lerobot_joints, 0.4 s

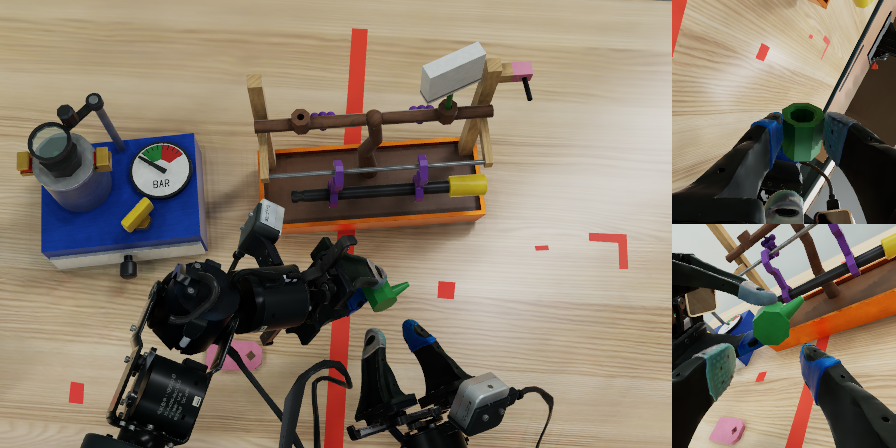R joints -20 15 -31 66 31 19 49, 225 -59 113, 92 38 2, 33 -77 -55, 40. L joints 0 -3 14 86 -70 25 55, 268 -37 115, 30 -75 -59, 40 -46 79, 26. Camera 54 -15 910, 33 2 -94, 6 -100 0
{"right_j1.pos": -20.0, "right_j2.pos": 15.1, "right_j3.pos": -31.2, "right_j4.pos": 65.8, "right_j5.pos": 30.8, "right_j6.pos": 19.4, "right_j7.pos": 49.0, "right_grip.pos": 42, "left_j1.pos": -0.4, "left_j2.pos": -3.0, "left_j3.pos": 13.6, "left_j4.pos": 85.9, "left_j5.pos": -69.9, "left_j6.pos": 25.3, "left_j7.pos": 54.9, "left_grip.pos": 27}

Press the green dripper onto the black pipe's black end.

{"right_j1.pos": -15.6, "right_j2.pos": 19.1, "right_j3.pos": -31.5, "right_j4.pos": 62.2, "right_j5.pos": 21.3, "right_j6.pos": 13.4, "right_j7.pos": 51.9, "right_grip.pos": 43, "left_j1.pos": -6.6, "left_j2.pos": -9.0, "left_j3.pos": 20.9, "left_j4.pos": 87.0, "left_j5.pos": -62.1, "left_j6.pos": 24.1, "left_j7.pos": 58.3, "left_grip.pos": 0}
